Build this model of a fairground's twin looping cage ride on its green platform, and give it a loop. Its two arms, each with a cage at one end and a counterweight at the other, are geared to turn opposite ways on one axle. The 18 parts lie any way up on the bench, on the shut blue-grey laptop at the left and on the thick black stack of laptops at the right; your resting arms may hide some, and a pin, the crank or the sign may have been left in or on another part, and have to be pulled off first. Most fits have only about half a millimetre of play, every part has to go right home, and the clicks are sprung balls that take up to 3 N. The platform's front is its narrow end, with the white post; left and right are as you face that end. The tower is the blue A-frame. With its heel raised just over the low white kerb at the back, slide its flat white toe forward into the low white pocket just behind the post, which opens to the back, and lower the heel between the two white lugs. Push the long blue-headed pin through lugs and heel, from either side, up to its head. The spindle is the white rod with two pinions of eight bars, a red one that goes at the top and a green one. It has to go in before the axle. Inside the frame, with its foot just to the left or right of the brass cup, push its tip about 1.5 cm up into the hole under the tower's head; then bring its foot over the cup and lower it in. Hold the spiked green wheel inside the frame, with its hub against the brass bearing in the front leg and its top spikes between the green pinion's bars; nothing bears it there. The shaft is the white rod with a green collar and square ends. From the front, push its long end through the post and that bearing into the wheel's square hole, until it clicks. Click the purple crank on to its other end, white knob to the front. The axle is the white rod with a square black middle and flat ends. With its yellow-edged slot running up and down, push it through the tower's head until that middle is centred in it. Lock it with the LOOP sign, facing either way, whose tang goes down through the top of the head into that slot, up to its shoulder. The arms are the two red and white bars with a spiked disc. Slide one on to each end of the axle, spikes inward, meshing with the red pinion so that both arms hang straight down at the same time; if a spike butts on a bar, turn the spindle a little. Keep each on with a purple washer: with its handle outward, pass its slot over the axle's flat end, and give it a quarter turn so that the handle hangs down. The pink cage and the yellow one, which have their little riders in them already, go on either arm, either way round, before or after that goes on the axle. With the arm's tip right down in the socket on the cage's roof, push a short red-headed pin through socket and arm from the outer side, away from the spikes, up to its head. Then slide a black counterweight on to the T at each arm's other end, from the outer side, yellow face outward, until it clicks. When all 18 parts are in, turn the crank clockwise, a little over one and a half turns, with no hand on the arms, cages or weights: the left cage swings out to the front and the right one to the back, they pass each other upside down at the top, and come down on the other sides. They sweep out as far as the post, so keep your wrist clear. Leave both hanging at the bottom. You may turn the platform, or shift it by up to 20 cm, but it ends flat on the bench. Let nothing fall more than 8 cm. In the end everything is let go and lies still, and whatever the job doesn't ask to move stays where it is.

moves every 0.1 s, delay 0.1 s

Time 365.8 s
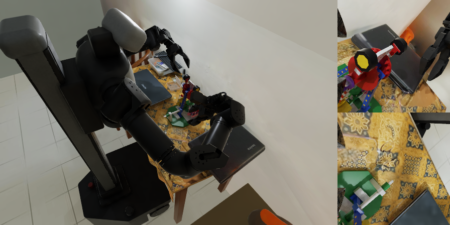C548 R518704417451582528505471596054e515645325 L521677492545551427420560493055e411665524

R449549462491456482500e508500513
R456546455491453483500e509499514
R467540451492453484500e509499514
R479533452493456486500e508497512
R488524457494461489500e507497510
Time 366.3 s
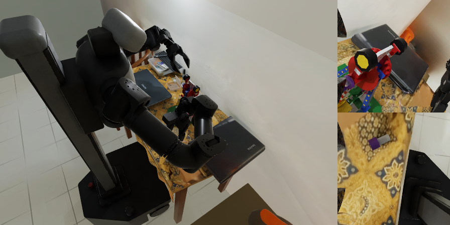C548 R499726394477596482427495568054e519645331 L521677492545551427420560493055e411665524

R494516468496470492500e505497508
R498509481497482495500e503498504
R499503492499493498500e501499502
hold
hold
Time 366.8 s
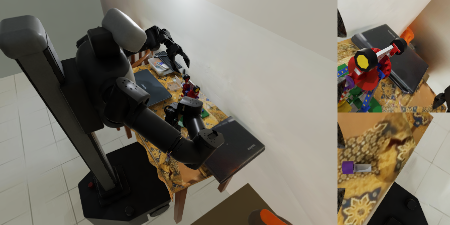C548 R498731386491596473411504544054e521645334 L521677492545551427420560493055e411665524

hold
hold
R501501500500500501481
R501503499501499503481
R501505499501499502485
R501505499500500500494
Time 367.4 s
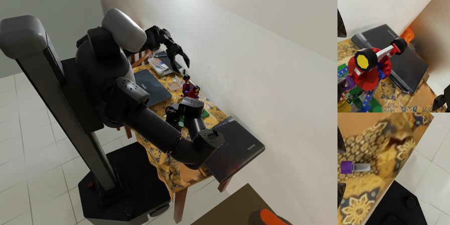C548 R498732385490596474410502543037e521644334 L521677492545551427420560493055e411665524

R499504499e504494503
R499504499500500500495e505492503
R501504499500500499495
R499505499
R499505499
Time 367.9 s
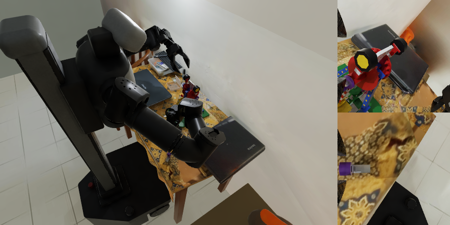C548 R498733385490596474410502544033e522643334 L521677492545551427420560493055e411665524

R498505498
R498505498
R498505498
R499505498
R499504499
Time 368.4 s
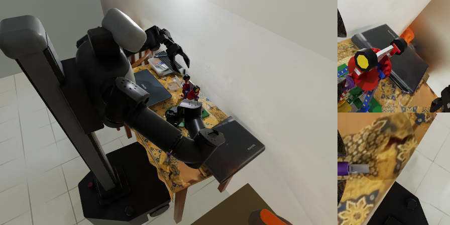C548 R498736384490596474410502544032e521643334 L521677492545551427420560493055e411665524

R499502499
Re502497503
Re502497503
hold
hold
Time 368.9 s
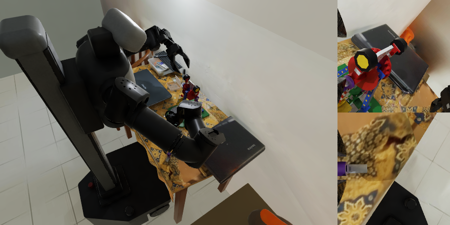C548 R497736384490596474410502544032e522643334 L521677492545551427420560493055e411665524

hold
R500501501500500500468
R500501501500500501468
R500500500500500501477
R500500500500500500481
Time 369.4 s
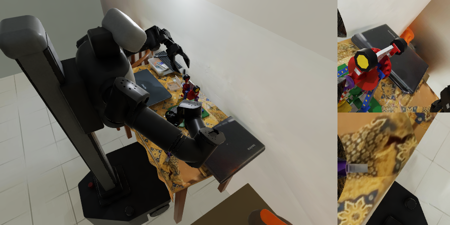C548 R497736384489596474410502544019e522642334 L521677492545551427420560493055e411665524

R500500500500500500481
R500500500500500500481
R500477500
R500453500
R503442501
R503442501
R502466501e504475496
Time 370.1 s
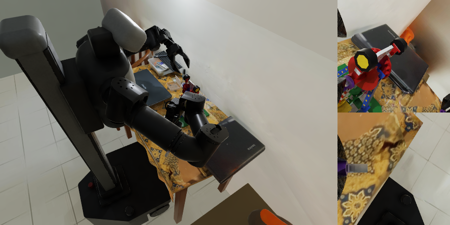C548 R497715384488596474410501544019e523635331 L521677492545551427420560493055e411665524

R503490501e503487500
R502500498
hold
hold
L493517497497499507500e496502499
L474557489489497523500e486507495
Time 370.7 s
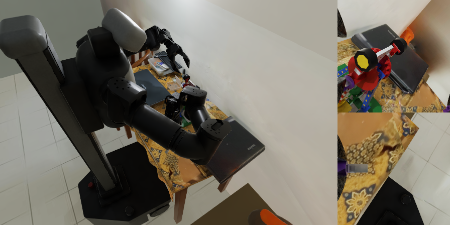C548 R497713384489596475410501543019e524630330 L521679492544551426419558491055e409666523

L446601478480495541500e475512490
L422620468476495552500e468514487
L413606465479496550500e469511488
L434568473486497534500e477507491
L469528488494499514500e489502496
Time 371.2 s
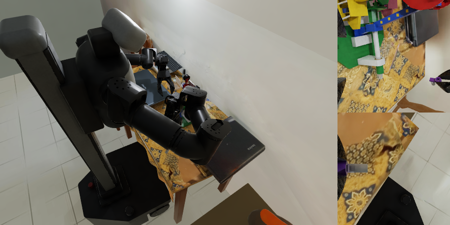C548 R497713384489596474410501543019e524630331 L488725478514545412404483476055e400670519

L493506497499500503500
hold
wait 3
R499502506500502500490e502502504
R498509521501506500490e504509514
R495517543502512500490e507519526
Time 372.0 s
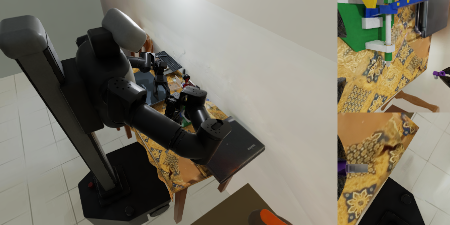C548 R497714387489596475412502547019e524633334 L487726478513544411405480476055e398671518

R491523563504517501490e506529536
R484526577506520503490e503536542
R479525584507522504490e497540544
R475522584507523506490e492540543
R474517577507521507490e488536538
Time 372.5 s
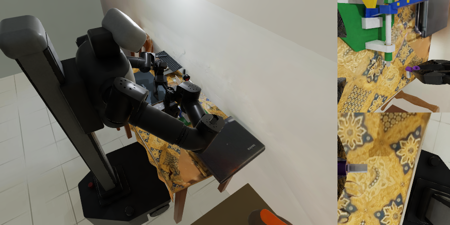C548 R491726421480597488432495574020e525646350 L487726478513544411405480476055e398671518

R478512561505517506490e487529530
R485506538503511504490e491518519
R493501516501505502490e496507507
R499499505
R500499502
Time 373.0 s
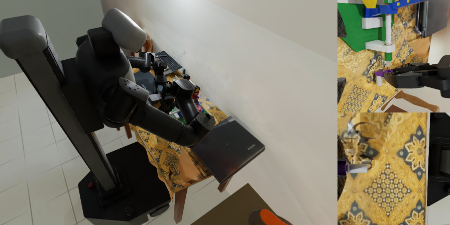C548 R484730442472596499450486586020e521657361 L487726478513544411405480476055e398671518

hold
R499499501
R499499501
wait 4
R501499502
R502499503
R504500504
R505500504501500501490
R505499504
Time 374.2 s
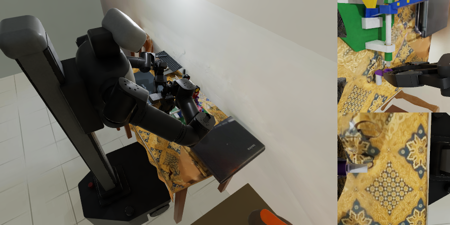C548 R485730443471596499450485585020e521657362 L487726478513544411405480476055e398671518

R505499503
R504499503
R504499503
R505500503e504493504
R506500504e504493505
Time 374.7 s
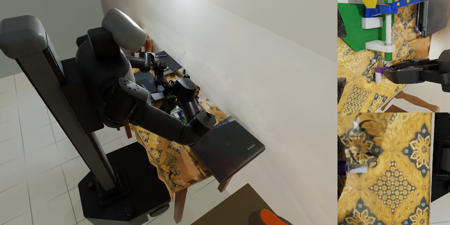C548 R486730444470595500451484586020e522656363 L487726478513544411405480476055e398671518

R507500502
R505500502
R505500503
R505500503
R505500503
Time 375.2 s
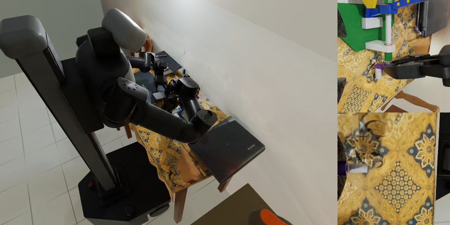C548 R489730445470595500451485586020e523654364 L487726478513544411405480476055e398671518

R505499503
R506499503
R506500503
R504500502
R502499501
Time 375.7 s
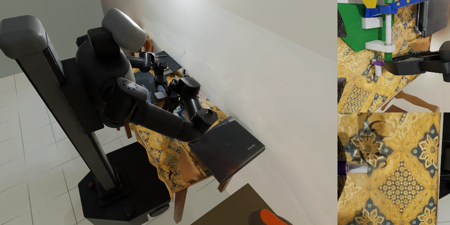C548 R490730446470595499451485586020e523654365 L487726478513544411405480476055e398671518

R502499501
R502499501
R502499501
R502499501
R502499501
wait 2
R501500501500500499519
R501500501500500499519
R501500501500500500516
R499500499500500500507
hold
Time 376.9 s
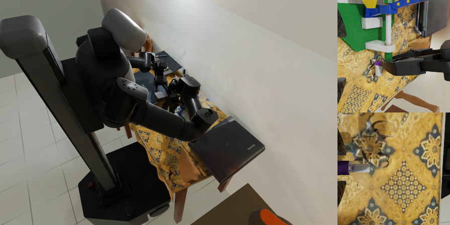C548 R491730447471596500451485586036e523654366 L487726478513544411405480476055e398671518

hold
hold
hold
R502478499
R504455499
R507441502501499500500
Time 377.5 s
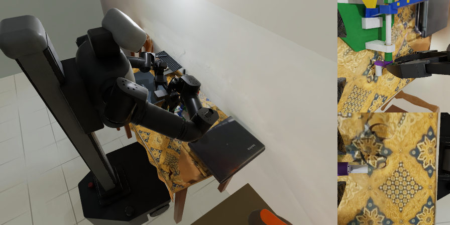C548 R491724446471596499451486586037e524652365 L487726478513544411405480476055e398671518

R508442502
R506465502e510477499
R503488502e506486500
hold
hold
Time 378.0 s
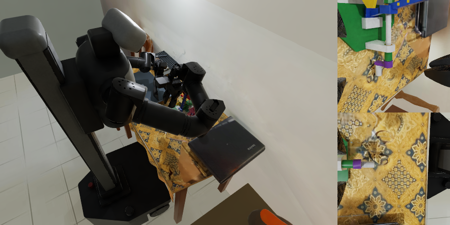C548 R493706446471596500450485585037e528643362 L487726478513544411405480476055e398671518

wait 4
R508504497500505501500e500501491
R528514487499517501500e498502472
R553525472497530500500e494502451
R567530459496536498500e490500441
R563528454497533497500e488497445
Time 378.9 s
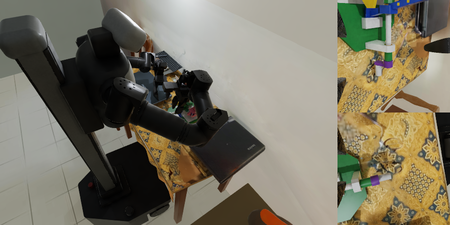C548 R512715437473596508485488598037e527643351 L487726478513544411405480476055e398671518

R542519464498522497500e490497463
R517508483498508499500e495499485
R501501498
hold
hold
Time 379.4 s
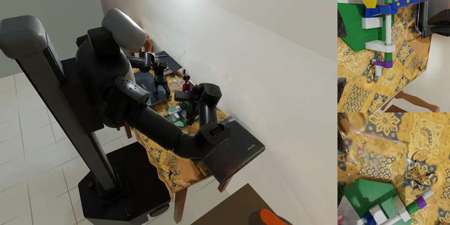C548 R523719428477597510503490599037e524642338 L487726478513544411405480476055e398671518

hold
R508493506503502498500e499500497
R528475519510508493500e498497491
R552451530518513488500e496494485
R565434531522515484500e495493482
R562433523520514485500e495493483
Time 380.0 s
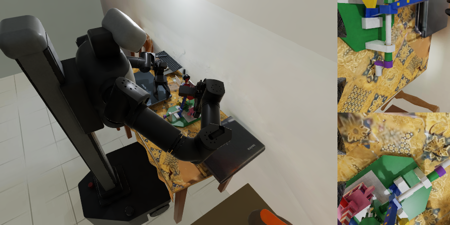C548 R541702438495594533515468594037e523641335 L487726478513544411405480476055e398671518

R541451513514509489500e496495489
R517478504506504495500e498498495
R502496500
hold
hold
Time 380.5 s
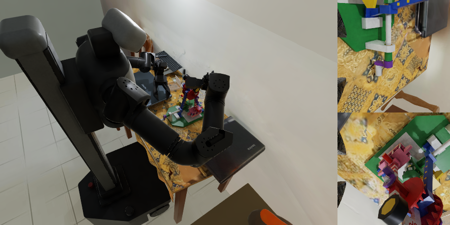C548 R551690442506589544519455587037e522639331 L487726478513544411405480476055e397671518

hold
L501499498499499500500e498500499
L504498492497496499500e495502497
L507496484494493498500e491504495
L509495477490490499500e487505492
L512492472488486500500e484507489
L513490470486483501500e479507487
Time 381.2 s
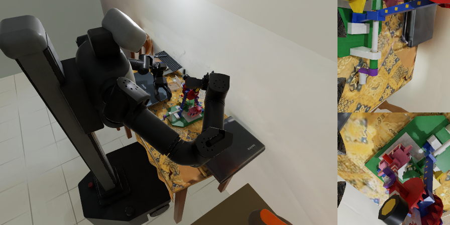C548 R551690442506589544519455587037e522639331 L491724471526535410408479466055e394672516

L513488470484481502500e476507485
L512490473483478504500e474506483
L510491476482477507500e471504482
L506495480482476511500e470502481
L503499485482476514500e469500480
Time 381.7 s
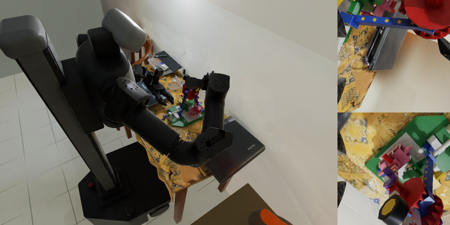C548 R551690442506589544519455587037e522639331 L500718459563512423434456439055e380674508

L497504488482476516500e468498479
L491510490484477518500e468496480
L484515489484480521500e469493480
L480517489485482522500e471492481
L476518488487484522500e473490482
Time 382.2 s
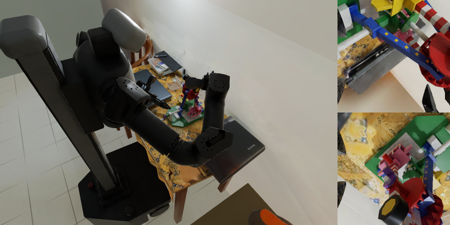C548 R551690442506589544519455587037e522639331 L497724455584520450482423438055e366672499

L473517486487487521500e475489484
L472516485489490519500e478489486
L473514485491492517500e481490487
L476510486492494514500e485491490
L481506489494496511500e489493492
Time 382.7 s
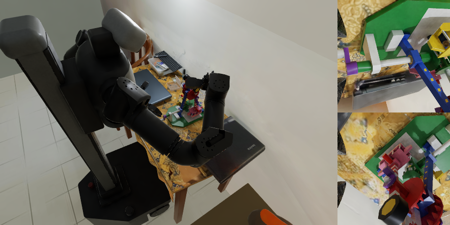C548 R551690442506589544519455587037e522639331 L484732448582540459519414453055e356668492

L489504494497497506500e493495495
L496500498e497498497
hold
hold
hold
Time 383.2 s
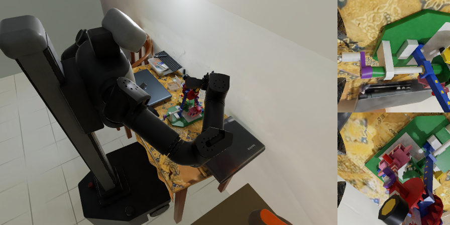C548 R551690442506589544519455587037e522639331 L481732446581543460525414456055e354666491

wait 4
L502501500500500501495
L503502499500500501495
L506502498500501500495
L506503497500501500495
L506503498500500499495
L505503497500500499495
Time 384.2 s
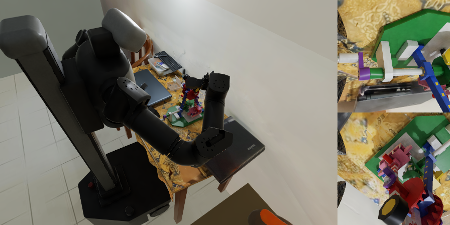C548 R551690442506589544519455587037e522639331 L483734446581544460525414456048e355668490

L505503497500500500495
L505502498500500500495
L504502498500500500495
L503503498500500500495
L504502497500500500495
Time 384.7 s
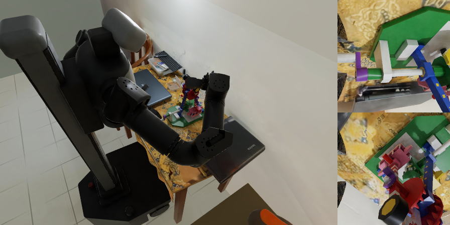C548 R551690442506589544519455587037e522639331 L485735445581544460525414456042e356670489

L504502497500501500495
L504502498500501500495
L503502499500500500495
L503502498500500500495
L503502497500500500495
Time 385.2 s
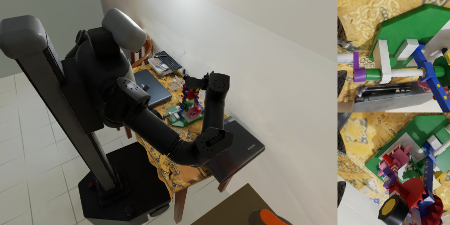C548 R551690442506589544519455587037e522639331 L486736444581544460525414456034e358671488

L504502498500500500495
L504502498500500500495
L503502499500501500495
L501501499500501500495
L500501500500500500495
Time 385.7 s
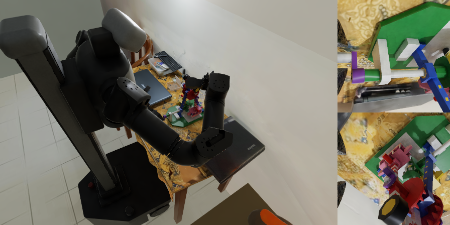C548 R551690442506589544519455587037e522639331 L488736443581544460525414456027e359673487

L500500500500500500495
L500500499500500500495
L500501499500500500495
L500501499500500500495
L499501499500500500495
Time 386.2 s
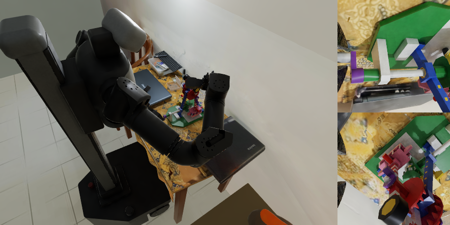C548 R551690442506589544519455587037e522639331 L488736443581544460525414457020e359673487

L499501500500500500495
L499500499500501500495
L500500499500501500495
L500501500500500500495
L500501500500500500495
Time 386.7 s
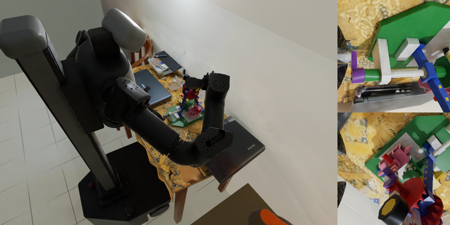C548 R551690442506589544519455587037e522639331 L488736443581544460525414457015e359673487

L500501500500500500495
L500500500500500500508
hold
hold
hold
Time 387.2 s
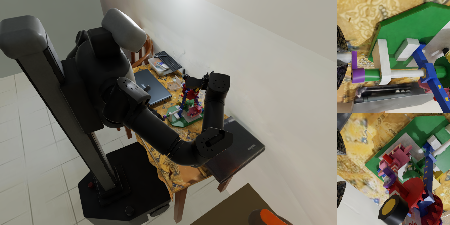C548 R551690442506589544519455587037e522639331 L487736443581544460525414457015e359672488

L498499503
L496497507
L495495508
L496494508
L497493506
L497491505
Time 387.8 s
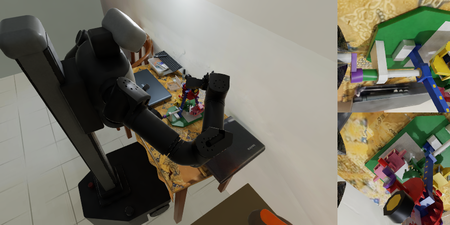C548 R551690442506589544519455587037e522639331 L486734446581544460526414457015e357670490

L498490504
L498489503
L500488501
L501488500
L502488498
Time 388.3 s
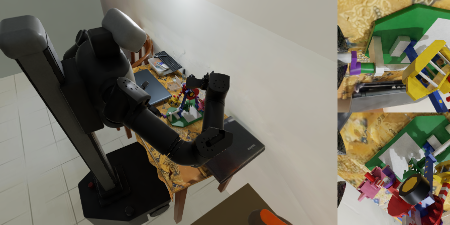C548 R551690442506589544519455587037e522639331 L485730448580544460526414456015e356668492

L502487496
L503488494
L504488493
L505490491
L506491490
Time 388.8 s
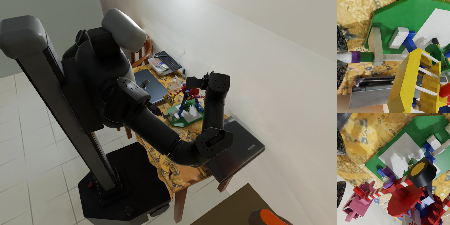C548 R551690442506589544519455587037e522639331 L486725446581544461526414456015e356668491

L506493490
L505496490
L505499490
L506500490
L506502490
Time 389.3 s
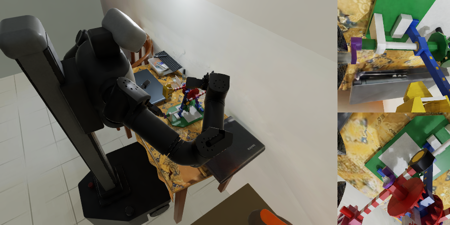C548 R551690442506589544519455587037e522639331 L489723441581544460525414457015e357670489

L505504491
L504506492
L504507492
L503509493
L503510494
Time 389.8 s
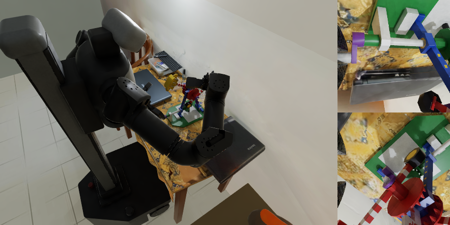C548 R551690442506589544519455587037e522639331 L491726438581543460525413457015e359673486

L502511496
L501511497
L500512499
L499512500
L498512502
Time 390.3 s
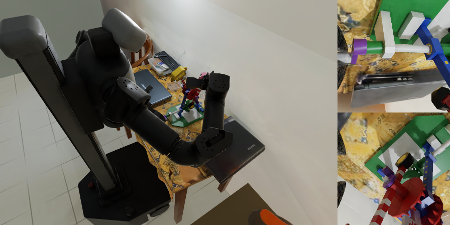C548 R551690442506589544519455587037e522639331 L491730436581543460525413457015e360675484

L498512503
L497512505
L497510506
L496508507
L495507508
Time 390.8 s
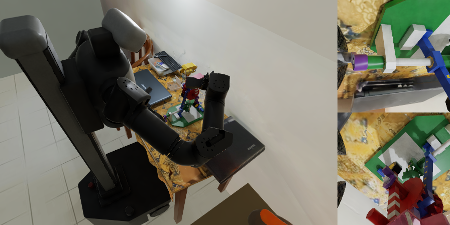C548 R551690442506589544519455587037e522639331 L490735438581543460525413457015e360675485

L494506510
L494505510
L494502510
L494501510
L495499510
